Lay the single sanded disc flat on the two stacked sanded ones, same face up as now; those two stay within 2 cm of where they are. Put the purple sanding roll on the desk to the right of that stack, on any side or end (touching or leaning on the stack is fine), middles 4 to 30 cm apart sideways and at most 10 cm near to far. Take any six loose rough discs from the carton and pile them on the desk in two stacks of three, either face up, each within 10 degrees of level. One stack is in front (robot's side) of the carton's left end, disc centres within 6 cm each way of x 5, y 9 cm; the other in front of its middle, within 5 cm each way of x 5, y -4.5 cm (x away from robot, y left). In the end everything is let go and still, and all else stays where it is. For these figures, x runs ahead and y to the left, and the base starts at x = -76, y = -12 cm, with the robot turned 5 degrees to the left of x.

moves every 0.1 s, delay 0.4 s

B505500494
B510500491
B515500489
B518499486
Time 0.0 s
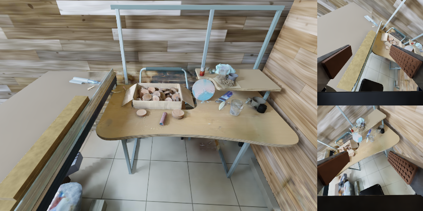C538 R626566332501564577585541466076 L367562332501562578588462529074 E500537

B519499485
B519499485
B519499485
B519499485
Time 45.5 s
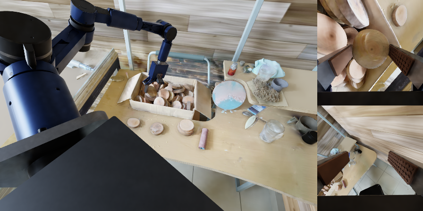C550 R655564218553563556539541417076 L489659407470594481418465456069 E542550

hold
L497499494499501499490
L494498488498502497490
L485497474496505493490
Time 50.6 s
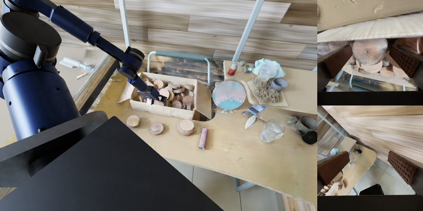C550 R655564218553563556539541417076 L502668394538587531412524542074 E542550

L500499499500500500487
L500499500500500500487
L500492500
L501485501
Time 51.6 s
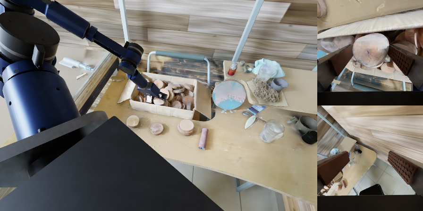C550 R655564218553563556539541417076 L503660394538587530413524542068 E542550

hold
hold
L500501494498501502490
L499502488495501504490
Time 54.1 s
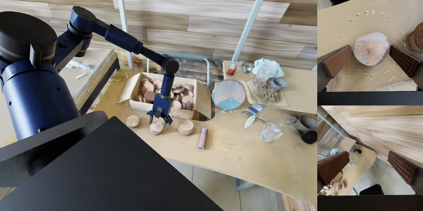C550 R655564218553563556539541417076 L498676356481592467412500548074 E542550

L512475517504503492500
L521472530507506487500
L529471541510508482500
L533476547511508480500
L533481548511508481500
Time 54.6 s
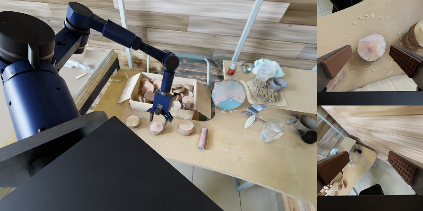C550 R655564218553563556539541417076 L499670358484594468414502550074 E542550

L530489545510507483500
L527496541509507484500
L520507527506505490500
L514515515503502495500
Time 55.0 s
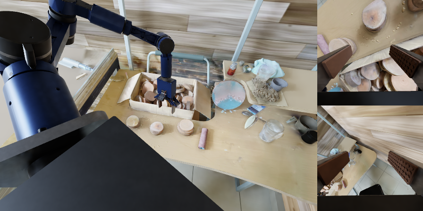C550 R655564218553563556539541417076 L515658378511598485425518564074 E542550

L509514506501501497500
L503512499
L501507499
hold
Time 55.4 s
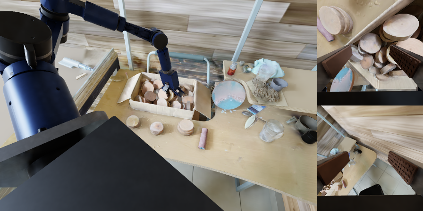C550 R655564218553563556539541417076 L525660391527596493434524571074 E542550

hold
hold
L501505499
L503511499
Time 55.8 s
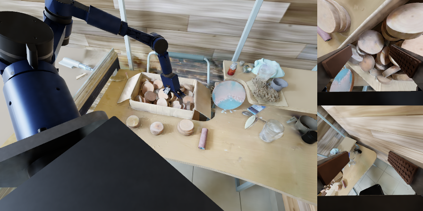C550 R655564218553563556539541417076 L526663391528596493434524571074 E542550

L503514498
L503516498500499500500
L503514498
L503512498
L503510499
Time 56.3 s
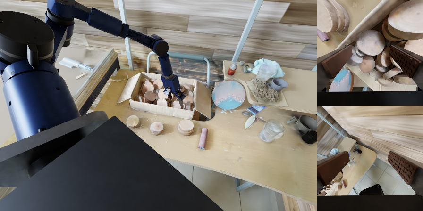C550 R655564218553563556539541417076 L527667391528596493435524572074 E542550

L502508499
L501505499500500500482
L500501500500500500482
L500500501500500500486
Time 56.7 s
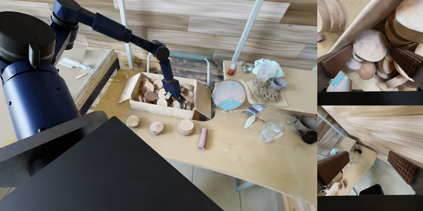C550 R655564218553563556539541417076 L528671391528596493434524571074 E542550

L500500500500500500487
L500500500500500500487
L500495500
L501489500
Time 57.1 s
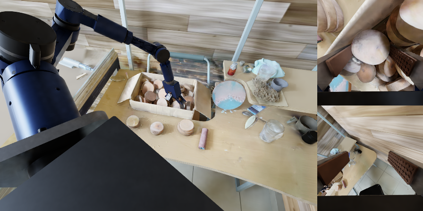C550 R655564218553563556539541417076 L528673390528596493434524571071 E542550

L502479501
L501470502
L501470501
L501473501
L501481501
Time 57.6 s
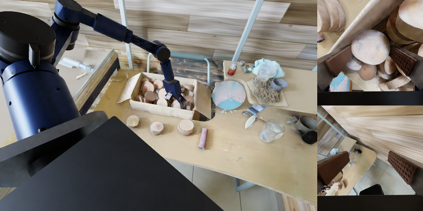C550 R655564218553563556539541417076 L529670390528596493435524572071 E542550

L500487501
L500494500
hold
hold
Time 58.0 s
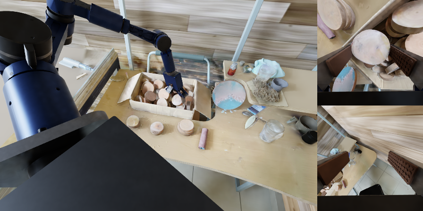C550 R655564218553563556539541417076 L529659391528596493435524572071 E542550

hold
L496499495499500502490
L492499491498501504490
L483501480497503510490
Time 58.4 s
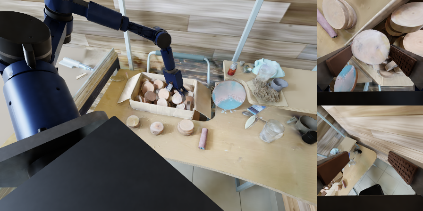C550 R655564218553563556539541417076 L529656391528596493435524572071 E542550

L474504470496504515490
L471509463494506517490
L467514459493506519490
L467516460494506520490
L467516460494506520490
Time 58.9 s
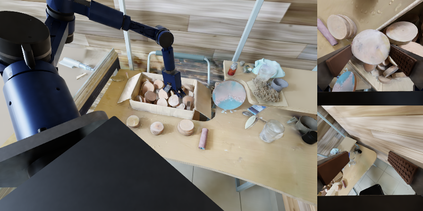C550 R655564218553563556539541417076 L520657383513598488433518572070 E542550

L473515465494505516490
L477513471495505513490
L486515483498503508490
L495518491499501503490
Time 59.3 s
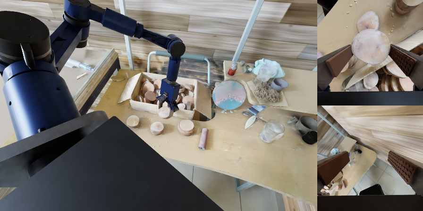C550 R655564218553563556539541417076 L507662367485597480436506577070 E542550

L498513497
L500509499
L500505500500500500514
L499502500500500500506
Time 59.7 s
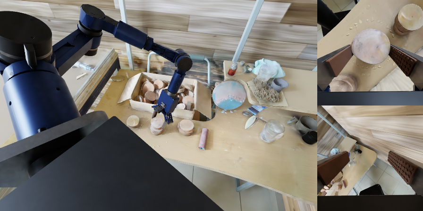C550 R655564218553563556539541417076 L498669357468592476439500580070 E542550

L500500500500500500505
hold
hold
hold
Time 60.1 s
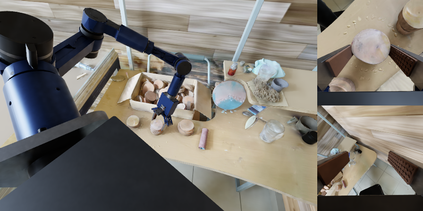C550 R655564218553563556539541417076 L498672357468592476439500579072 E542550

L500492500
L500484500
L501483512502500499500
L502484524504500497500
L502486542506501494500
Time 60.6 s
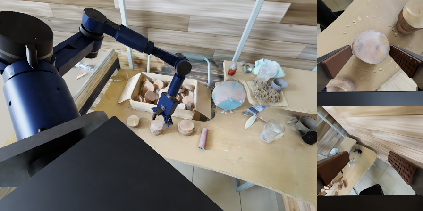C550 R655564218553563556539541417076 L498671357468592476440500580074 E542550

L502488557509501493500
L502489564510500492500
L503490565510500492500
L501491565510500492500
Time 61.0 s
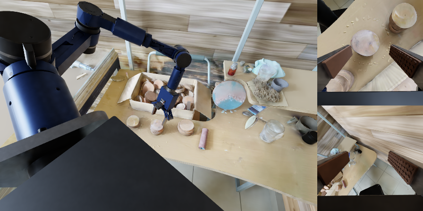C550 R655564218553563556539541417076 L499664367472594481441499581074 E542550

L501492566509500492500
L501495566509500492500
L502496566510500492500
L501497561510500493500
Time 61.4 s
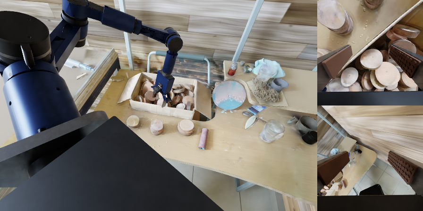C550 R655564218553563556539541417076 L501660395484599496441494581074 E542550

L501498557509501493500
L501506542506501495500
L500514529504499497500
L499515515
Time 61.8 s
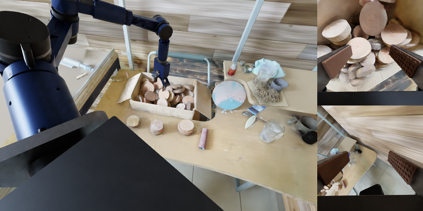C550 R655564218553563556539541417076 L502658420495600508441491580074 E542550

L499514504
L500507501
hold
hold
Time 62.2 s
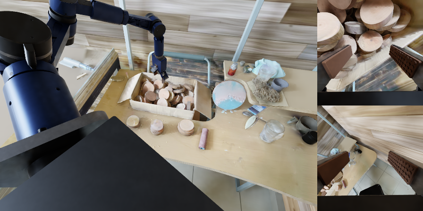C550 R655564218553563556539541417076 L502661437502598517440488579074 E542550

hold
L501506500501503501500
L502511500502505503500
L502514500501505503500
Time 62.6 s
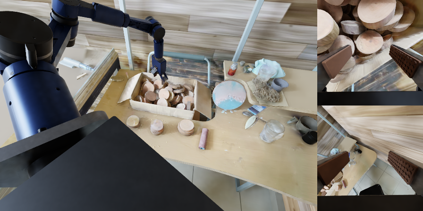C550 R655564218553563556539541417076 L502664438502598517440487579074 E542550

L502515501501505503500
L500514501501503502500
L500512501
L500510501
L500508501
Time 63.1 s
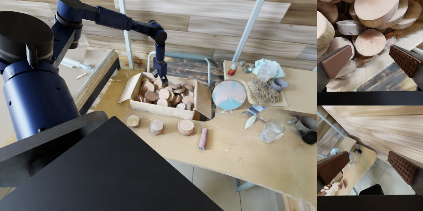C550 R655564218553563556539541417076 L503668438500598519446484583074 E542550

L500504501500500500483
L500501500500500500483
L500500500500500500487
L500501500500500500487
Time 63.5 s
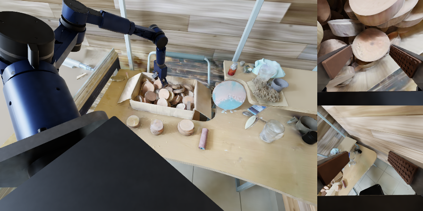C550 R655564218553563556539541417076 L503673439499598520448483584074 E542550

L500500500500500500487
L500494500
L500490500
L500478500
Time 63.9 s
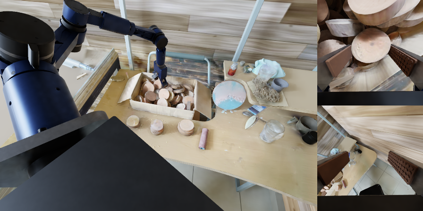C550 R655564218553563556539541417076 L503673439499598520448483584071 E542550

L500467500
L501468502
L501472502
L501481500
L501488500
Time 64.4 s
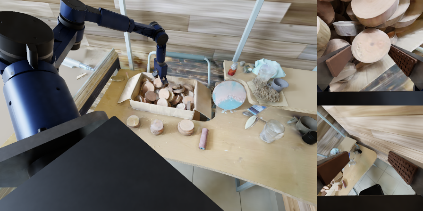C550 R655564218553563556539541417076 L503667439499598520449483584071 E542550

L500495500
hold
hold
hold
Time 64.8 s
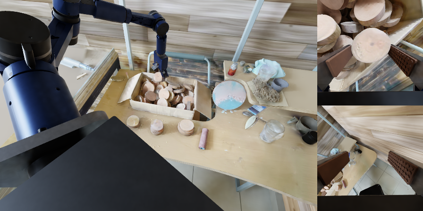C550 R655564218553563556539541417076 L503657439499598520449483584071 E542550

L497500493499500501490
L493500487498500502490
L486501472495500505490
L480502458493500507490
L476501451492500508490
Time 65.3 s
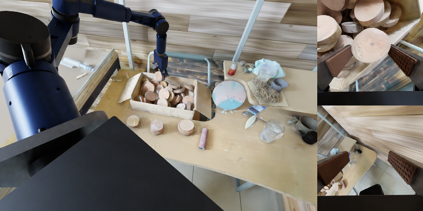C550 R655564218553563556539541417076 L503656438499598519449483584071 E542550

L473501447491500509490
L473503445490500509490
L473504445490500509490
L473506445490500509490
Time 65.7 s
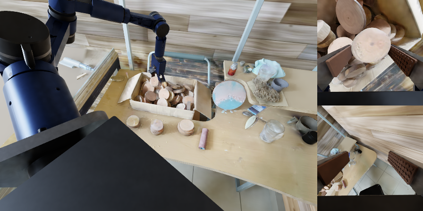C550 R655564218553563556539541417076 L494657421489599510450486586071 E542550

L473508445490500509490
L473513446490500509490
L473516446490501509490
L477516454492501508490
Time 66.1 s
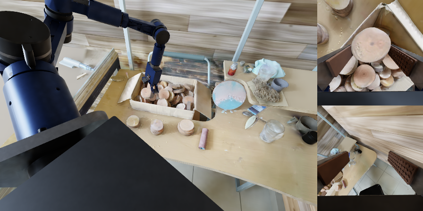C550 R655564218553563556539541417076 L484658400477597497451491587071 E542550

L480516460493500507490
L487517474495500504490
L493519486497500502490
L497515495
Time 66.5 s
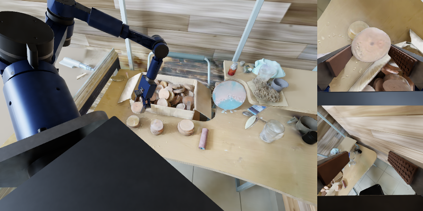C550 R655564218553563556539541417076 L472663378464592483452497588071 E542550

L499510499
L499505500500500500514
L500502499500500500506
L500501500500500500505
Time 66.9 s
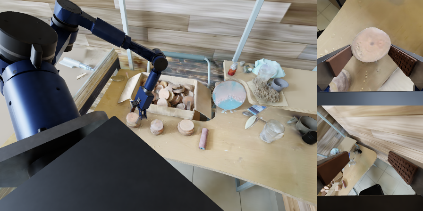C550 R655564218553563556539541417076 L467670367458588477452500588071 E542550

hold
hold
hold
L500494500
